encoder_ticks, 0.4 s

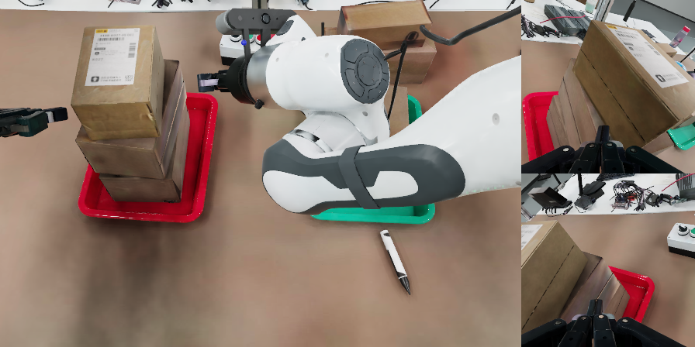R joints 60 25 -9 -114 9 188 27, 502 83 275, 52 57 -64, 42 -82 -38, 1. L joints -33 -25 14 -161 -116 157 108, 439 336 268, 58 -64 -50, -48 -77 42, 0. Camera -8 -3 860, 49 0 -87, 0 -100 0
2734,2327,1946,753,2151,4190,2352,1,1670,1761,2211,219,732,3835,3277,0

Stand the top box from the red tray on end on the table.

2744,2359,1941,787,2154,4219,2355,1,1685,1810,2254,266,762,3776,3303,1
